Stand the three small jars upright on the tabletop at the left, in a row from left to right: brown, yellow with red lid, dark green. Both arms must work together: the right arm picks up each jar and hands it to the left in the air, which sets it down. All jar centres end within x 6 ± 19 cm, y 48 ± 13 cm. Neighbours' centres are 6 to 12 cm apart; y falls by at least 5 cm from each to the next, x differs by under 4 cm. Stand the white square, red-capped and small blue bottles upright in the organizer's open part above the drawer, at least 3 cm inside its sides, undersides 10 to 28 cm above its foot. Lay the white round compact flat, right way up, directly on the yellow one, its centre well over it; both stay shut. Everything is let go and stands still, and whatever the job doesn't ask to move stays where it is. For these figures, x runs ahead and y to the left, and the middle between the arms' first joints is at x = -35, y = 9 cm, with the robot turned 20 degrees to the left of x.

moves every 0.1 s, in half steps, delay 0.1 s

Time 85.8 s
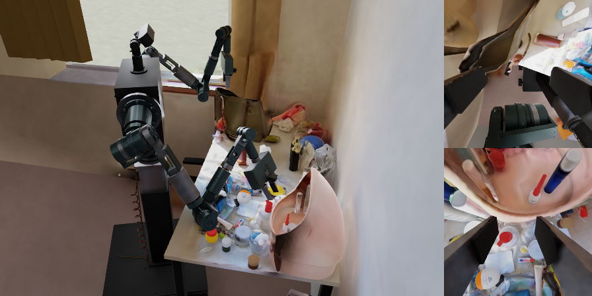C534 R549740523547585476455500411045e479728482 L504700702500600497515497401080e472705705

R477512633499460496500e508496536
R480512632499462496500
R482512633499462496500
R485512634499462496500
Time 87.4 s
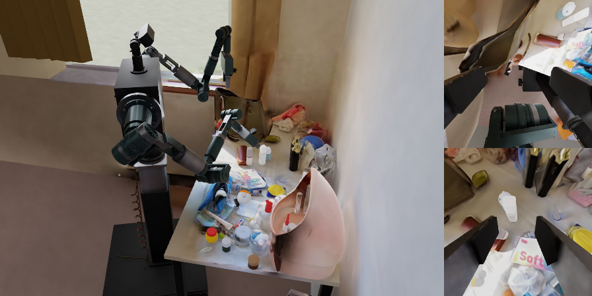C534 R543754631555576534552501415045e480718525 L504700702500600497515497401080e472705705

R520530523e515478511
R515514507
R504504501
hold
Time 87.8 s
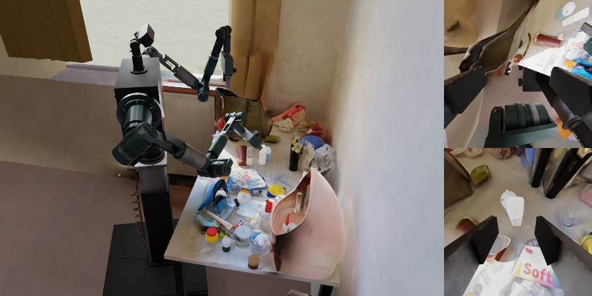C534 R546758634554577534553501415045e482715528 L504700702500600497515497401080e472705705

hold
hold
R510516509500502500500
R521530519500504500500
R527538521
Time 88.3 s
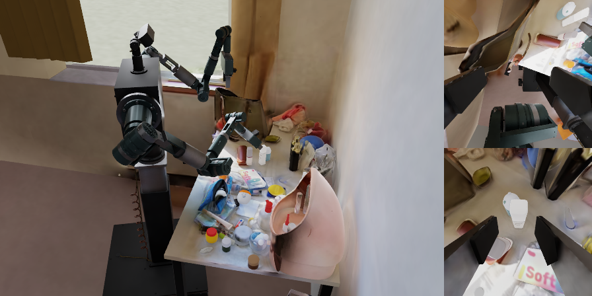C534 R547761636554577534553501415045e481714530 L504700702500600497515497401080e472705705

R529542522500504500500
R524536516
R517526514e509474518
R515520511e510476514
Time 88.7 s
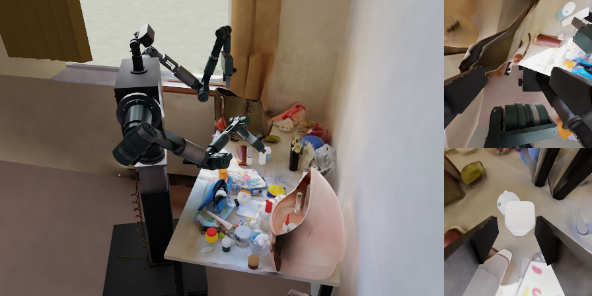C534 R553768640555577534551502414045e481710536 L504700702500600497515497401080e472705705

R517518507
R507510504500500500495
R500502500500500500495
R500500500500500500492
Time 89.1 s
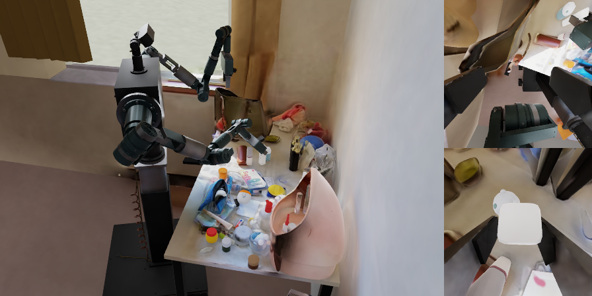C534 R555771641555577533551501414042e482707538 L504700702500600497515497401080e472705705

R500500500500500500492
R500500500500500500492
R500500500500498500492
R500500500500500500492
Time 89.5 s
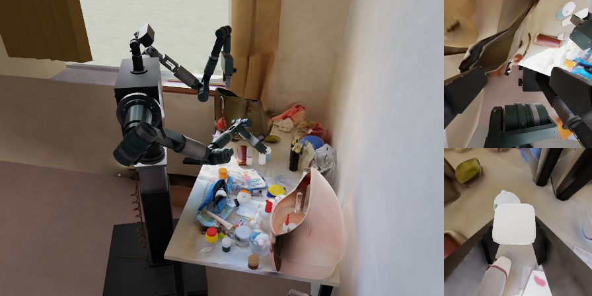C534 R555771641555577533551501414030e482707538 L504700702500600497515497401080e472705705

R500500500500500500492
R500500500500500500495
R500500500500500500495
R500500500500500500506
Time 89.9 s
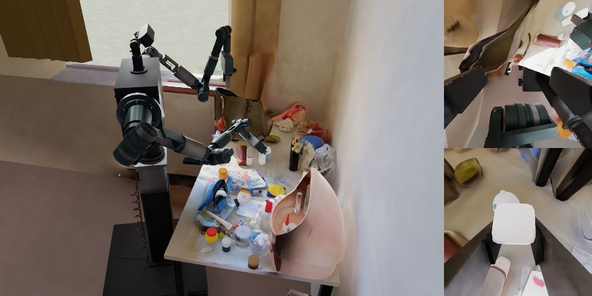C534 R555771641555577533551501414029e482707538 L504700702500600497515497401080e472705705

hold
hold
hold
R500472500
R501444498
